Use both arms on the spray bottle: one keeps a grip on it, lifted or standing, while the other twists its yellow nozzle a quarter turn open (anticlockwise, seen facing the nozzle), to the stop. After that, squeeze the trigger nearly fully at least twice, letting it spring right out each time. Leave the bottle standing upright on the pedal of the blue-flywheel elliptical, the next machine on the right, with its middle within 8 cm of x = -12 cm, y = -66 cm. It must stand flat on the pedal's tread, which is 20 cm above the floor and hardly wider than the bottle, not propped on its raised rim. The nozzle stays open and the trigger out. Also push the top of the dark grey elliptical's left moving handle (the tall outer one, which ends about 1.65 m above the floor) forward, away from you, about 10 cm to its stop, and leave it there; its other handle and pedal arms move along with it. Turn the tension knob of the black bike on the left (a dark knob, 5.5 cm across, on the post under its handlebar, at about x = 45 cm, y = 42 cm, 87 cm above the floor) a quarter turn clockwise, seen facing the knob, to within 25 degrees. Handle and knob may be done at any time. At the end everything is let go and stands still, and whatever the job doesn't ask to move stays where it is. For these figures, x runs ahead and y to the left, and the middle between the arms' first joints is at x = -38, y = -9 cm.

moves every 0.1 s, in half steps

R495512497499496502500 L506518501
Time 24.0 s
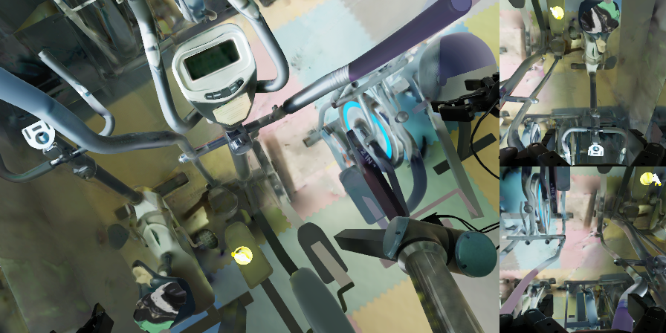C579 R609667321473587541415498447087 L422666210477587543414502449088

R490526494499492502500 L511534504498498499500
R476562486499482506500 L527582508497494496500
R462596481500472509500 L542624514494490494500
R448630474500462512500 L556664519493486492500
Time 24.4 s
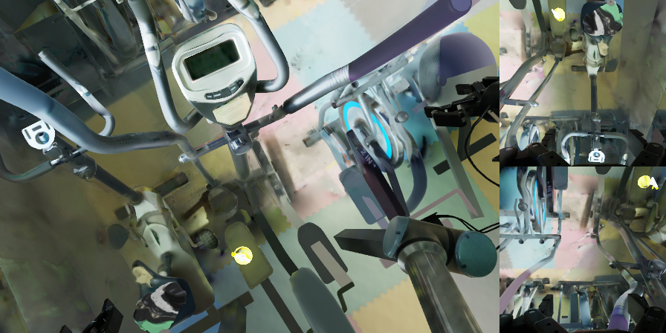C579 R606673320469587538419496442087 L425674211477588542415503447088

R440654469501454514500 L564690522493484492500
R433670465500448516494 L570706523491484491500
R429678463499444518494 L572714522491484491500
R426682461499440518492 L574718523491484491500
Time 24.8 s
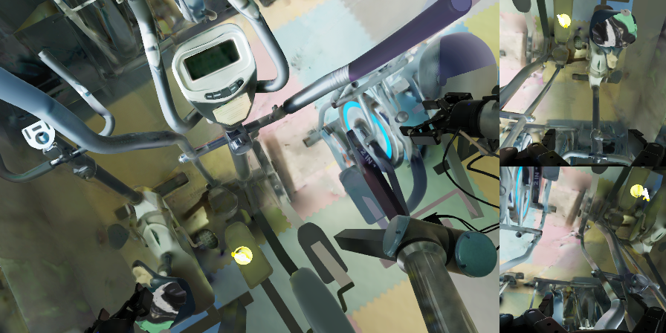C579 R598693316456585530433491426085 L433698214478590537419504442088

R427684459500438521490 L574720523491484491500
R425686458500436521500 L574720523491482491500
R426686456500436521500 L575720521491482491500
R426686456499434522500 L575720521491482491495
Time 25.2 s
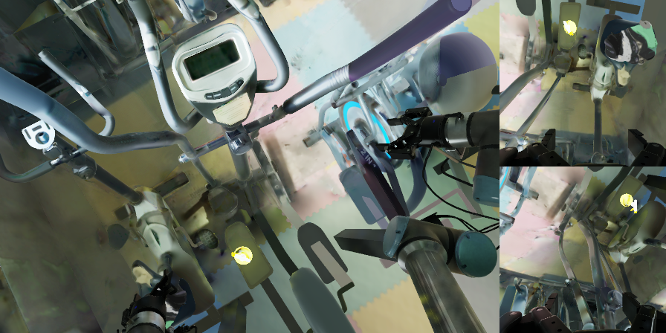C579 R590715312443581517455487412077 L442724217479592532423505436088

R426686456499432522500 L573722520490482490495
R426686456499430522500 L574722518490482490494
R425686454499430522500 L573722518490482490490
R425686454499430522494 L572722515490484490500
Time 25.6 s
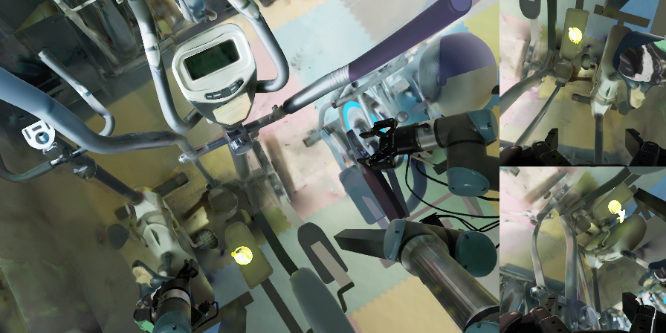C579 R581737307434575498484483403077 L451751220481594527429506430082

R426686452499430522494 L571722512491484491500
R428688453499428522492 L570722509491484491500
R428688453499428522490 L571722508491482491500
R428688453499428522500 L569722504491482491500
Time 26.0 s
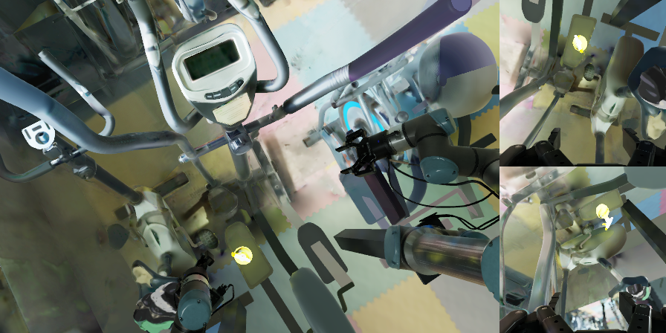C579 R572759302431569477514483403070 L460777223483596522434506425077

R429688456499430522500 L567724503490482490500
R429688456499430522500 L566724500490482490500
R429690456499430522500 L564726499490482490500
R429690456499432522500 L564728497490482490500
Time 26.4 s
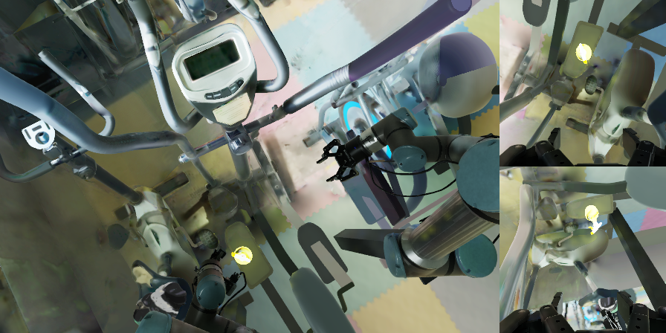C579 R564781297435562457544485411067 L468804224486598517440505420077

R429690456499432522500 L562728496491482491500
R431692455499434522495 L559730492491482491500
R431692455497434521495 L559730489491484491500
R431692455498436520493 L555730483490484490495
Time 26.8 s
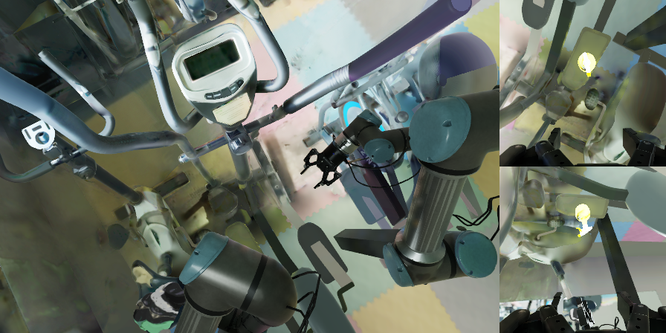C579 R555804292444557440567490427065 L475831223489599512446504416077

R431692455498438520490 L555730480491484488495
R433688456499440518500 L552730476491482488493
R435684457499442518500 L550730473491482488490
R443662462498450515500 L549730470490482490494
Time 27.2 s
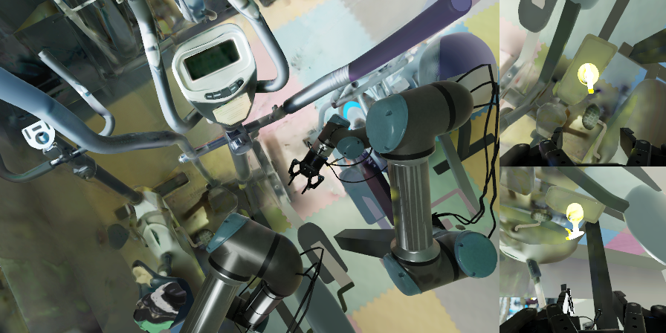C579 R547826287456552427584495446057 L482859221493599508453503412072

R450642466499458513500 L547730469491482491500
R462610474499468511500 L547728469491482491500
R470586479498476508500 L547728469491482491500
R481556485500484504500 L542708470491484491500
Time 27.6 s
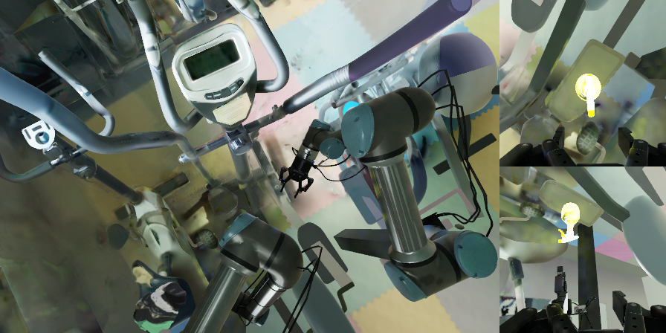C579 R542841284465550421591499459057 L488886218496600504460502409069

R489534491499490502500 L539690471491486491500
R494520494 L529648477492488493500
R497510496 L522612480494492494500
R499506497 L514572487497494498500
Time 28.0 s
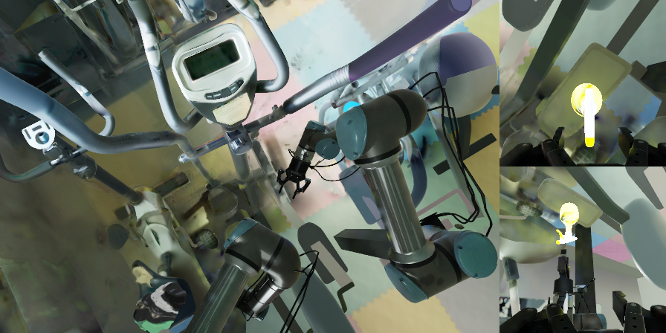C579 R541844283467550420592500462057 L492905215500600501464500407069

L509544491
L505524496
L502512497
L501506498
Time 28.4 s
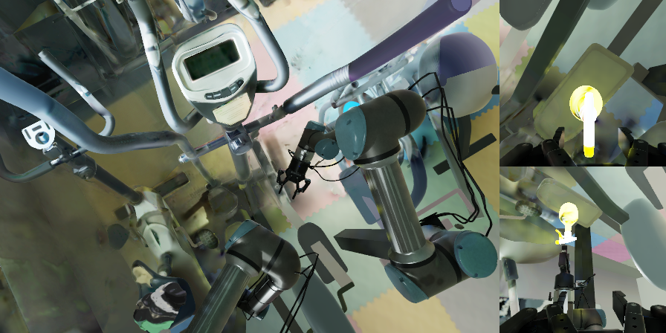C579 R541844283468550420593500462057 L493909215500600500466500406069

hold
hold
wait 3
L503518499500502500494
L508534498501502498494
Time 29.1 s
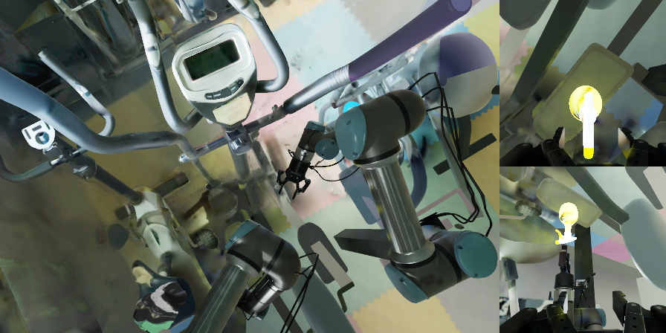C579 R541844283468550420593499462057 L493910214500600500466500406069

L511570497501504498489
L511602497500504500489
L508608498500502500490
L505604498500502500494
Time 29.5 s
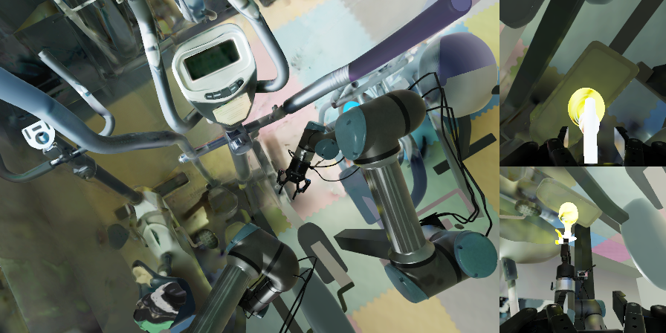C579 R541844283468550419593499462057 L494920214500600500464500407059

L503588499
L502572501
L500548500500500500460
L500528500500500500460
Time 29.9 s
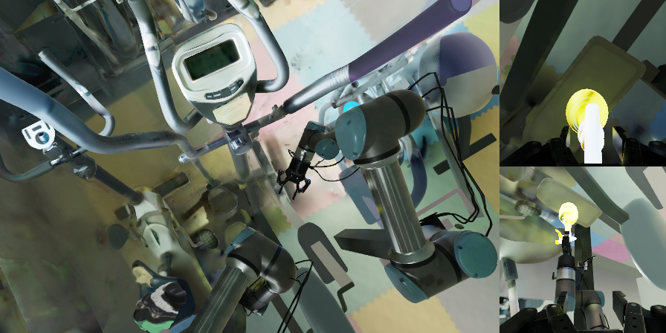C579 R541844283468550420593499462057 L494929214500600500464500407056

L500514500500500500460
L500504500
L500502500500500500460
L500500500500500500468
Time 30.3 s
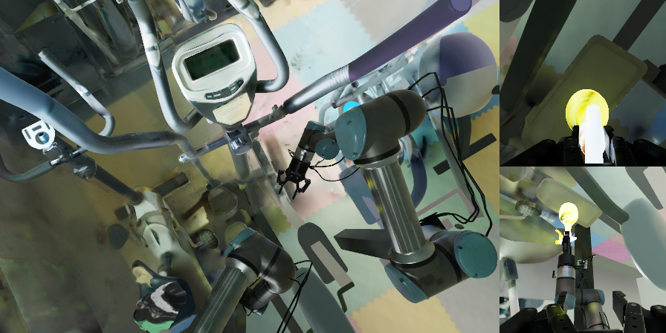C579 R541844283468550420593500462057 L494930214500600500464500407032

L500500500500500500468
L500480500500500500468
L500460500
L503408504
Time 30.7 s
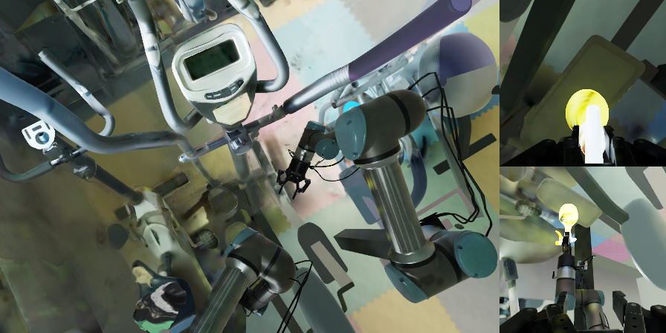C579 R541844283468550420593500462057 L494929213499600500464499407032

L509360512501496498490
L524324534501482498490
L541304555501466498490
L560300581501448498490
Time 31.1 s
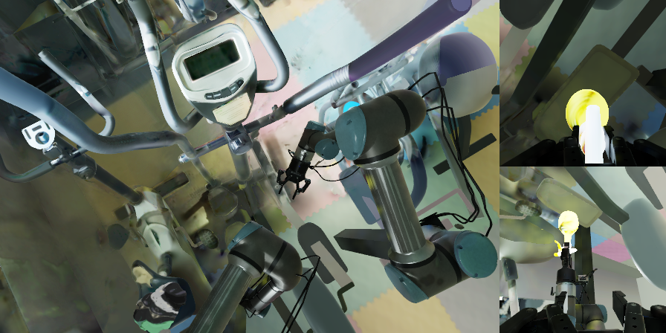C579 R541844283468550420593500462057 L496910217500600500470500405032

L575304604500434500490
L585310618500422500490
L592316627500416500490
L597322634500412500490
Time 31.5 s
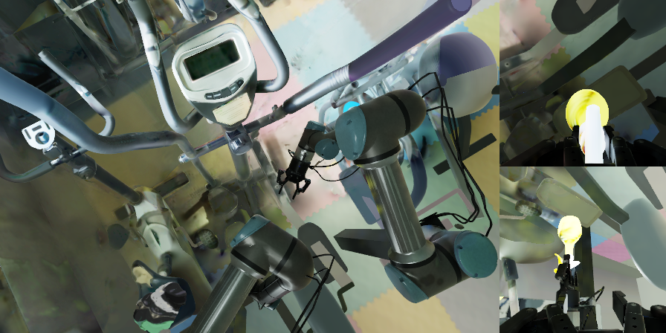C579 R541844283468550420593500462057 L506888230500600500500500400032

L600326638500410500490
L603330644500406500490
L605334648500404500490
L610340653501400498490
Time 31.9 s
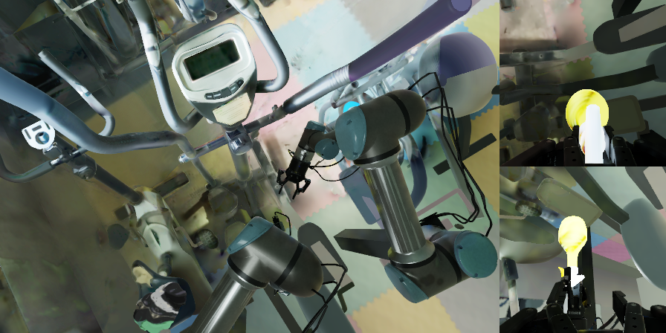C579 R541844283468550420593500462057 L518868247500600499538499407032

L613344654503398499490
L605358645503406499490
L597372634501414498490
L578398607500432500490
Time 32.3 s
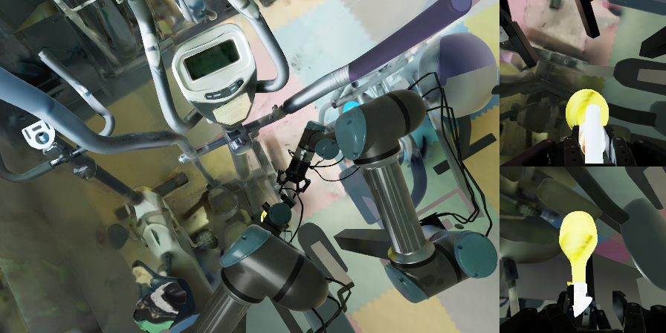C579 R541844283468550420593500462057 L530852264500600500571500429032

L559420583500448500490
L541446555500466500490
L525466532500480500490
L514480519501490498490
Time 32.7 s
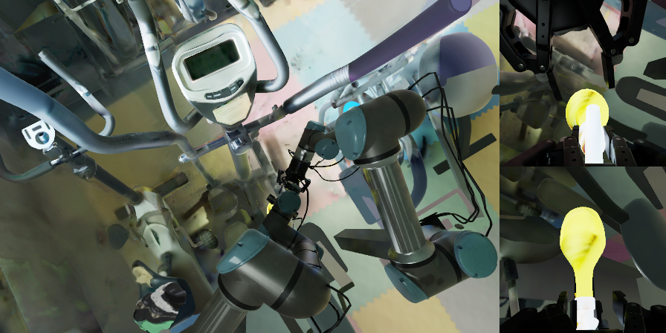C579 R541844283468550420593500462057 L536845272500600499582500442032

L508488511
L505492507
L504494505
L503496504
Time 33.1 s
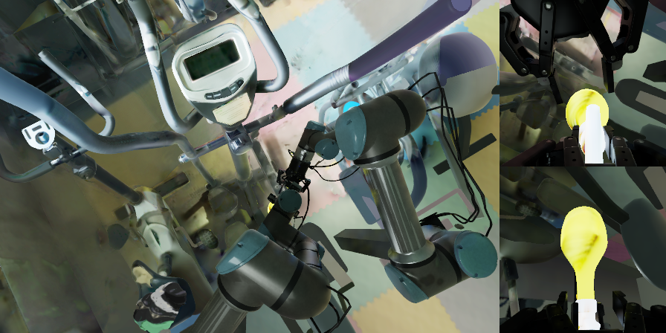C579 R541844283468550420593500462057 L536844273500600500582500443032

L501496503
hold
hold
hold
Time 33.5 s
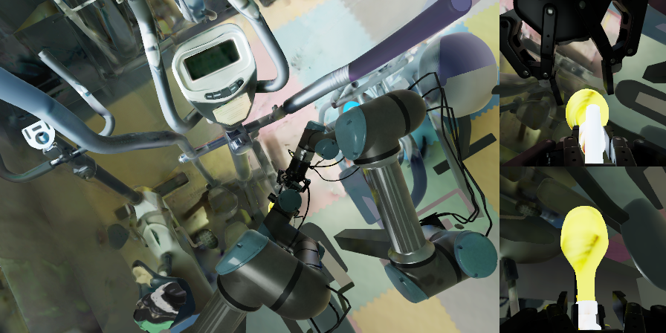C579 R541844283468550420593500462057 L536843273501600500583500444032

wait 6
R494508490
R488514480
R478528461
R470540442
R471544438500500500495
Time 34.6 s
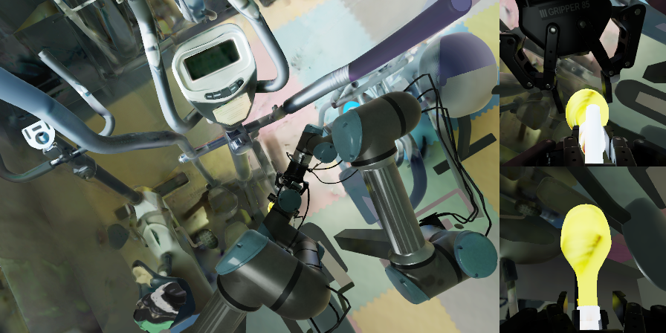C579 R539847280468550420593500462057 L536843273501600500582500443032

R471542438500500500495
R477536446500500500495
R480530454
R486520467500500500460
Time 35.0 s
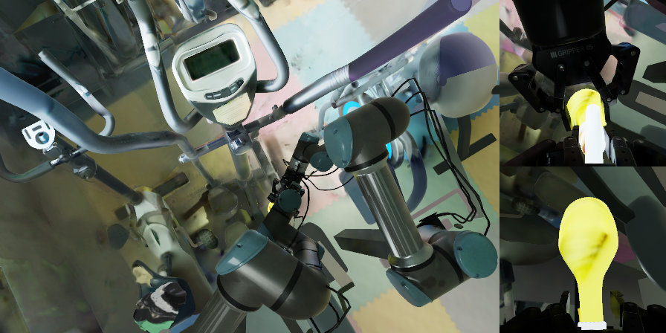C579 R535851273467550420593500462052 L536843273500600500582500443032

R492514477500500500460
R496508486500500500460
R499504493
R500502496500500500464
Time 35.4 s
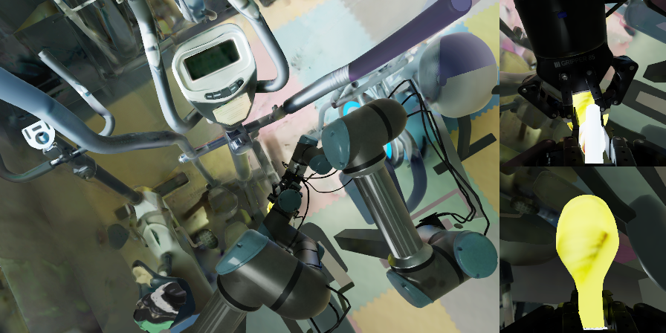C579 R535852271467550420593500462031 L536843273500600500583500443032

R499502497500500500469
R499502497500500500469
R499502497500500500469
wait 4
L503498502
L503498502500500500516
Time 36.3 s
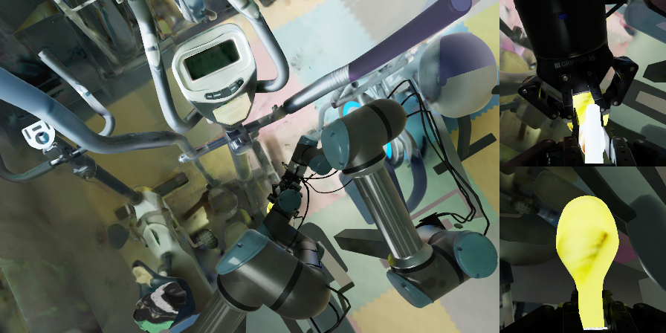C579 R535852271467550420593500462031 L536844273500600500583500444032

L503498502500500500516
L500492500507500495516
L497486496514502492516
L492470489533502477515
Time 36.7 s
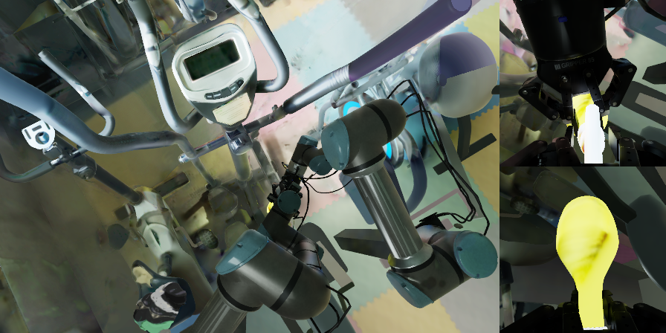C579 R535853271467550420593500462031 L536843273502600502582500443047

L484456480548504467500
L478450474564504455500
L474446469575504448500
L469454465580504442500
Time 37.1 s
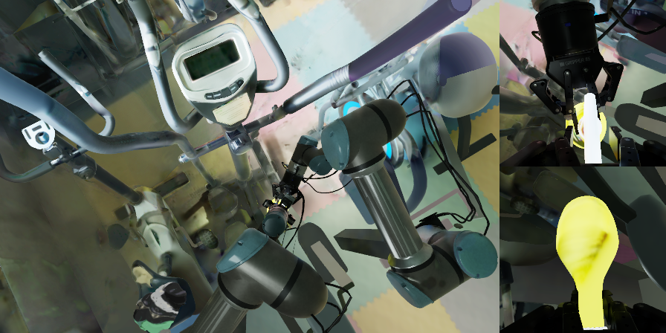C579 R535853271467550420593500462031 L535838270518595525581499442048

L470460463584502439500
L469466462588502437500
L470472460591500436500
L466476458593500432495
